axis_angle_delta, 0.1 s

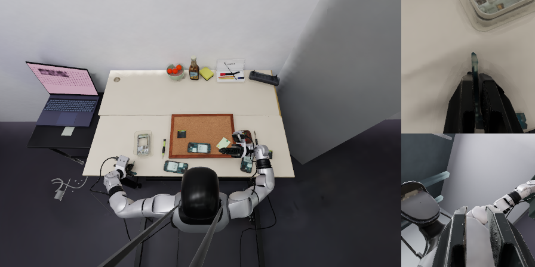R 226 -88 268, -15 89 43, 36 46 -81, 19. L 229 403 11, 62 -20 -76, -30 -95 1, 5. Camera -46 -2 1002, 44 1 -90, 1 -100 -1

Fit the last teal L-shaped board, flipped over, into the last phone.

right position: 0.0 0.0 0.0; rotation: 0.11 -0.42 0.90 0.1; gripper: 1.9
left position: -0.2 0.0 2.5; rotation: -0.74 0.66 0.17 0.7; gripper: 0.0
